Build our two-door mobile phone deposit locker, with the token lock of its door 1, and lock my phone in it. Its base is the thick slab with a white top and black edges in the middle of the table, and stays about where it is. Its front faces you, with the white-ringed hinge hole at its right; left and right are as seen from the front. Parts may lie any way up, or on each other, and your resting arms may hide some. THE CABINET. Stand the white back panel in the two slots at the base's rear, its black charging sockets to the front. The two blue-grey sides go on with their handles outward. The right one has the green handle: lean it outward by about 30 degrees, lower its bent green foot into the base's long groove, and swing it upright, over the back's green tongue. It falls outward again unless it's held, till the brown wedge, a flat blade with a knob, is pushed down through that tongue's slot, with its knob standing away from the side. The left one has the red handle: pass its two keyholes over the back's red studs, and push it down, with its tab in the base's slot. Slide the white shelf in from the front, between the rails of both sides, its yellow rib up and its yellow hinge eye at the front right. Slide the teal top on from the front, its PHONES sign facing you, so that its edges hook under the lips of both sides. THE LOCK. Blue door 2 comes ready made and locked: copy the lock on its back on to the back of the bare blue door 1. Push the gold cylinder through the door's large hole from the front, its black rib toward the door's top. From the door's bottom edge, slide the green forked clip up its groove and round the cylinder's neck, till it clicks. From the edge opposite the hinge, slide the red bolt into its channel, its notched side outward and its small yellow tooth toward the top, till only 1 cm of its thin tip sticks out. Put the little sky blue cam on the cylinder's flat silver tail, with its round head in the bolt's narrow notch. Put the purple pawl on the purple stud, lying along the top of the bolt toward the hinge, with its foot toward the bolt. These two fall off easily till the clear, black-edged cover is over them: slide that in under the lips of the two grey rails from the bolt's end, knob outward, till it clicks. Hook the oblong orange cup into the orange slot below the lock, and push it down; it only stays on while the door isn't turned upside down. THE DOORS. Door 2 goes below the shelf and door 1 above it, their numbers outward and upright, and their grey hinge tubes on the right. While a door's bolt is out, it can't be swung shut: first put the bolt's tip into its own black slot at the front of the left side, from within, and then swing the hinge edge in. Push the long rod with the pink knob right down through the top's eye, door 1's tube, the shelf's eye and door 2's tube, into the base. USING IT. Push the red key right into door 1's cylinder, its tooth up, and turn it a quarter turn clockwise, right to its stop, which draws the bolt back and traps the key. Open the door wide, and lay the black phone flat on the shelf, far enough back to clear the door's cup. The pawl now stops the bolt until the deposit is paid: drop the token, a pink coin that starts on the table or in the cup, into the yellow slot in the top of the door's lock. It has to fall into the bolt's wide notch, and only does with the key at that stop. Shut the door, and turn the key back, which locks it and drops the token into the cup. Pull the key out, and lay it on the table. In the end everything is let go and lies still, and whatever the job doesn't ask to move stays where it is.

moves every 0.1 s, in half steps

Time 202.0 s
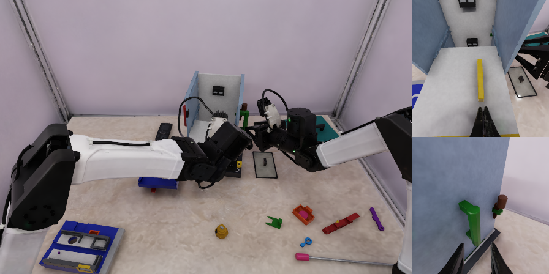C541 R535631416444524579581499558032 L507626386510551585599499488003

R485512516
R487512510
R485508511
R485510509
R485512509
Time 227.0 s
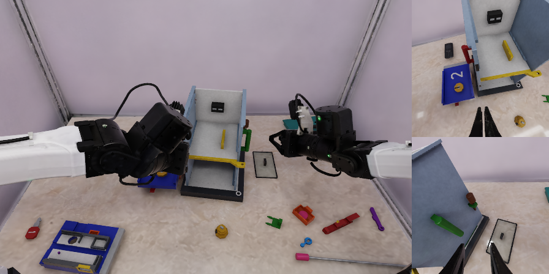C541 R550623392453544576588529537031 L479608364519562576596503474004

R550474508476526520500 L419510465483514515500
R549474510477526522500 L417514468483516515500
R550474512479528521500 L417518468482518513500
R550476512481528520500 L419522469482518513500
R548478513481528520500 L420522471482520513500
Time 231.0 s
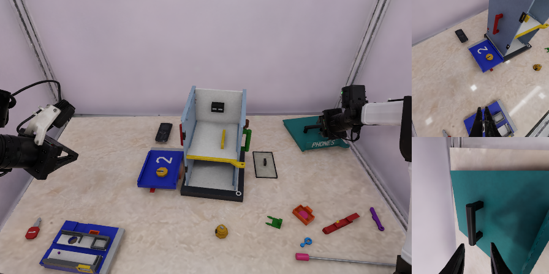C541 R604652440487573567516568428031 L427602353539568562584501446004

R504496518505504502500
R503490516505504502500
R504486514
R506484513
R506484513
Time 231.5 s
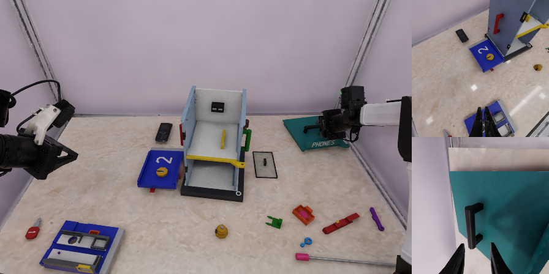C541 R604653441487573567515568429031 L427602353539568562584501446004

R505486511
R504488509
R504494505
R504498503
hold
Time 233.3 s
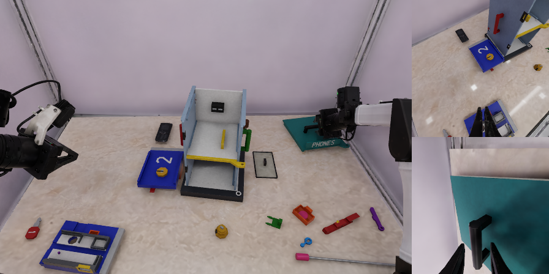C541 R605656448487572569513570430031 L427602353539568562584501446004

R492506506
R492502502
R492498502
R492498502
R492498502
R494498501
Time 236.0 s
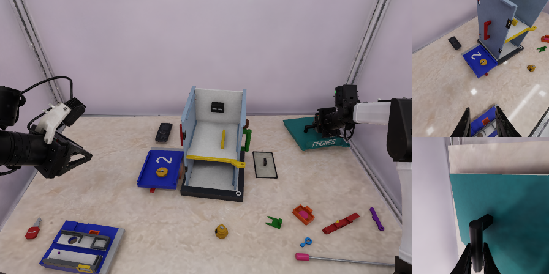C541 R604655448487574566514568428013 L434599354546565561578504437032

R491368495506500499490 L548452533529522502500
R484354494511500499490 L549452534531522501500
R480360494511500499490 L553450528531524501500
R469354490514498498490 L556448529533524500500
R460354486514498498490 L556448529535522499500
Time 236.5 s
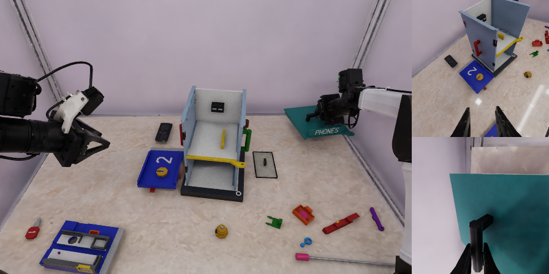C541 R601640447488572568514569429014 L444594359554558561568512428032

R455356479514498496490 L558446530535524499500
R466376485512500497490 L542454524528516498500
R467374482514500498490 L543450526530516497500
R468374480516500497490 L548448526531518496500
R463368473516500497490 L559444527534522497500
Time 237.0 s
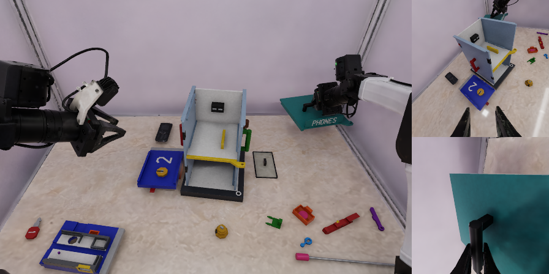C541 R594627445488570570517571432014 L453588363562549561560521423032

R467380478516500497490 L546454523530518497500
R464376475516500497490 L549454524529518495500
R464374475517500499490 L553450524531518495500
R460368472519502498490 L566444527535522495500
R468380475517502499490 L554452521529520495500
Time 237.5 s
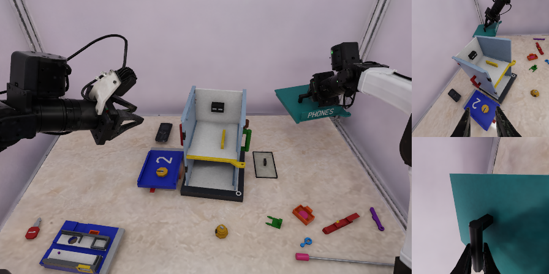C541 R586616441488567573519574435014 L464582367568541560552530420032

R465374472519500498490 L553452524531520495500
R464372470519500498490 L555452527532520494500
R460368466521502497490 L568446532537522494500
R466384470517502499490 L553458524531518495500
R464380466520500500490 L555460527532518494500
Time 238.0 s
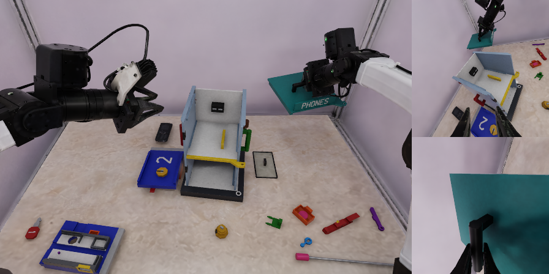C541 R578603438488563577522577440014 L474578373575533558545540420032

R466378465520502500490 L556460531535518495500
R459376460522502499490 L570456540539522493500
R466388465520502500490 L556466529531518496500
R461384463522500501490 L551472529531516496500
R462382462522500501490 L550474527533516495500
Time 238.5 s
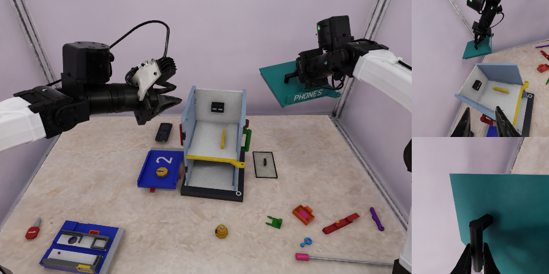C541 R569593434487558580524580446013 L484576379580525555539550422032

R456376459523500502490 L561472536537518494500
R467390462521500501490 L549480528529516495500
R462388461521500503490 L537484522525512497500
R463390458523502502490 L526480514522510496500
R453384456524502504490 L526474514524510495500
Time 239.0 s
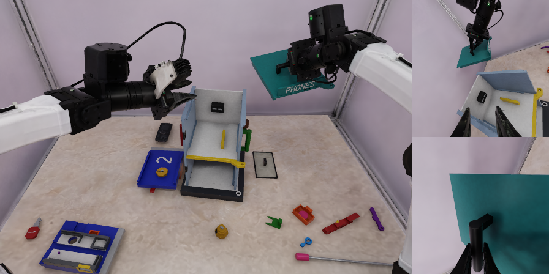C541 R559584430485552584525584452014 L491577385583519552534557426032

R463398460521502503490 L522480510521510497500
R459394460523500507490 L516486506514508498500
R462396461525502506490 L508486498512506497500
R452392459528502507490 L505480497512504497500
R462398462526502508490 L505480496510504498500
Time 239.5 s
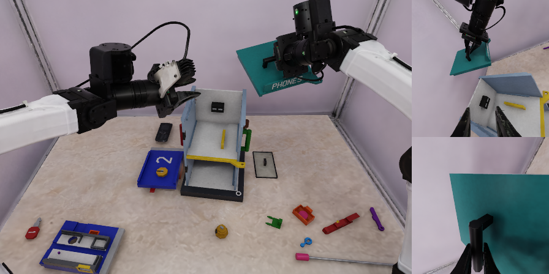C541 R547577425483547587526587458014 L493577386584516551533560427032

R456396463527500510490 L503484496508504498500
R457396465527500511490 L503486496508504498500
R446390461531500514490 L501490497
R461402468528500513490 L500496500
R451412466526500514490
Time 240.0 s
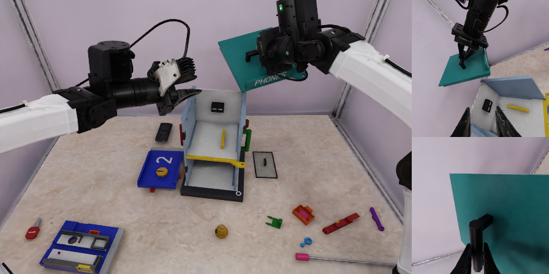C541 R534570420478539589526591467013 L494574386586513550532563429032

R452418467526500514490
R442418465527500516490 L498504501
R455426470524500513490 L498504501
R448438469522500514490 L498504501
R447448472520500515490 L498504501
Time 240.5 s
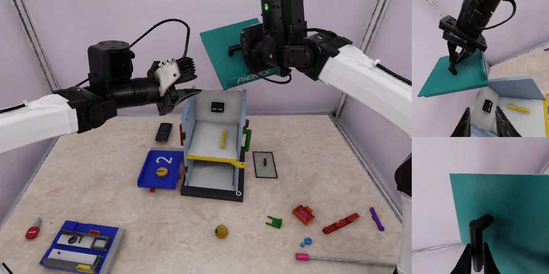C541 R523564414473529592522595477014 L494574386586513550532563429032

R435454469521500517490 L498504501
R447466476518500514490 L498504501
R448484478514500511490 L498504501
R456500485511500508490 L498504501
R456508487508500507490 L498504501
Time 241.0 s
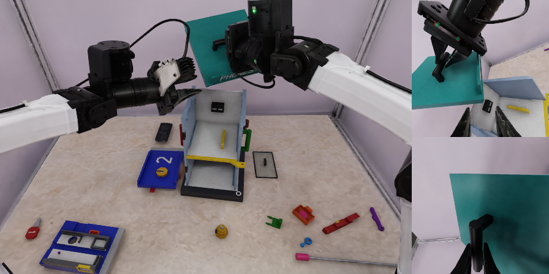C541 R512560408469519593516598486013 L494574386586513550532563429032

R458506486508500507490 L498504501
R460502486508500507490 L498504501
R474500492507500506490 L498504501
R482500495504502505490 L498504501
R485502496504502505490
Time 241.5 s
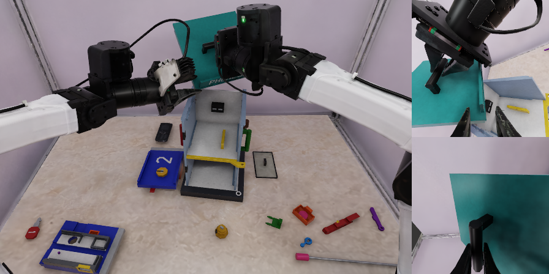C541 R507560406467515593513598489013 L494574386586513550532563429032

R483506492 L498504501
R478508490504500503490
R478510490
R481506491504498503490
R485506496
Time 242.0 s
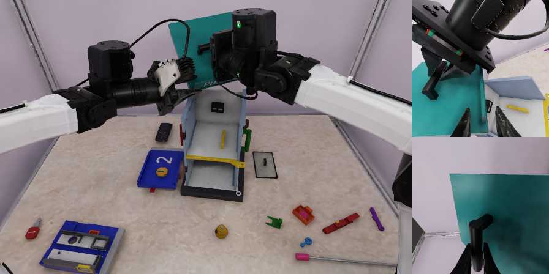C541 R504561404467513593512599491013 L494574386586513550532563429032

R490506498
R493502499
R495502498
R495502498
R495504498
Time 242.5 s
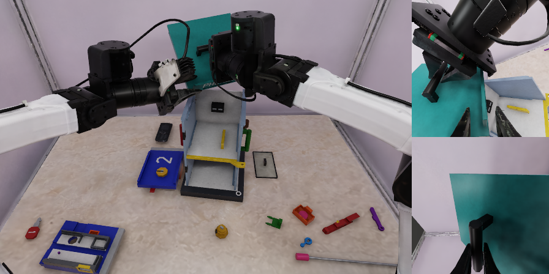C541 R503561404466512593511599491013 L494574386586513550532563429032

R495502498
R496502500
hold
hold
hold
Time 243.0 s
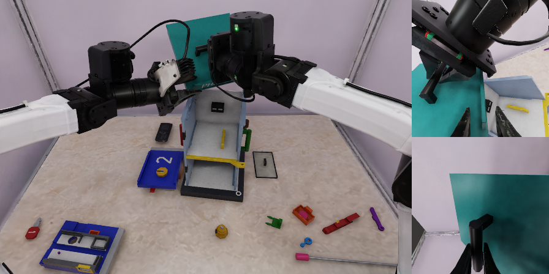C541 R503561404466512593511599491013 L494575386586513550532563429032

hold
hold
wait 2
L511502504498498501506
L519504509497496499506
L526504512497496499505
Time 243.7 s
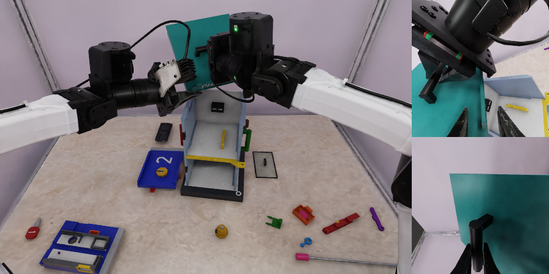C541 R503562404466512593511599491013 L494575386585514550532563429037

L533502513
L528496513
L525484515
L523476511504500494500
L523476511504500494500
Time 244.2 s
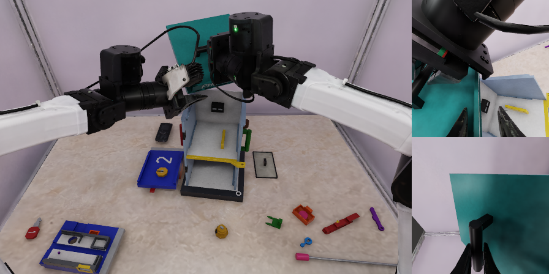C541 R503562404467512593511599491013 L497578388584516551531562428038

L527480511
L527480511
L526480512
L520480510
L515480508
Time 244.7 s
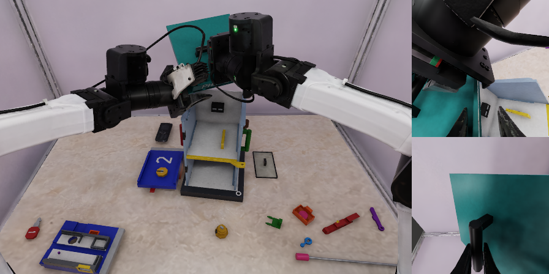C541 R503562404467512594512599491013 L500578388585516551531563428038

L512482507
L512482507
L514482507
L511482506
L508486503
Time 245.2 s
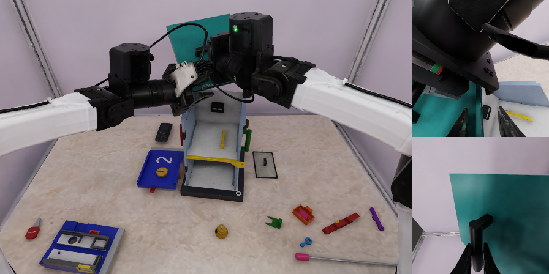C541 R503562404467512594512599491013 L501578389585515551532562428038

L503488501
L502488499
L501490497
L501492497
L499496498
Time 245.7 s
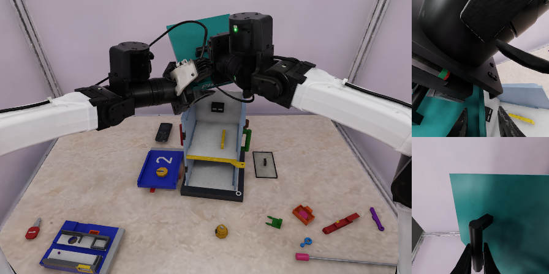C541 R503562404467512594512599491013 L502576389585514551533562429038

hold
hold
hold
L499500498500500500462
L500500500500500500462
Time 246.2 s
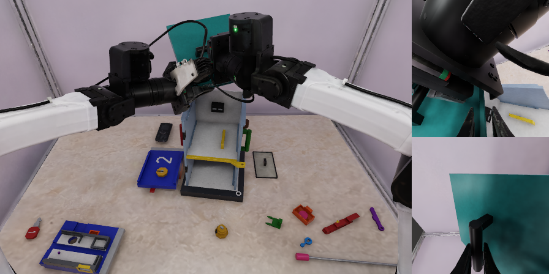C541 R503562404467512594512599491013 L502576390585514551533562429014

L500500500500500500478
hold
L500500500501500502495
L500500500501500502495
hold
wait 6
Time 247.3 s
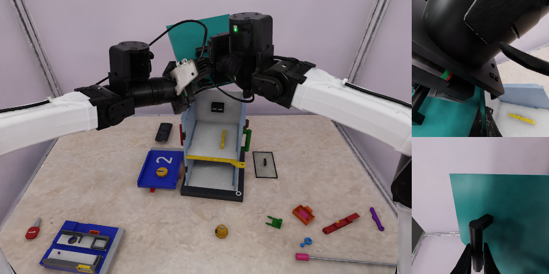C541 R503562404467512594512599491014 L501576390585514551533562429005

hold
hold
hold
R502498499500502500514
R502498499500502500512
R502498499500500500511
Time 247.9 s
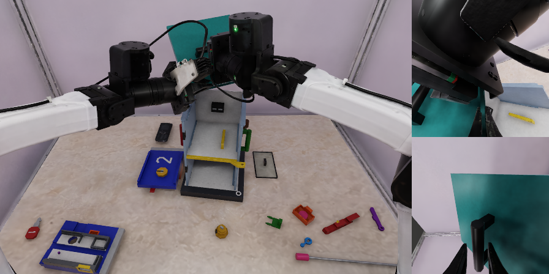C541 R503562404467512594511599491025 L501576390585515551533562429005

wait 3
R506498484
R511498471
R511498471
R513498463
R514498465
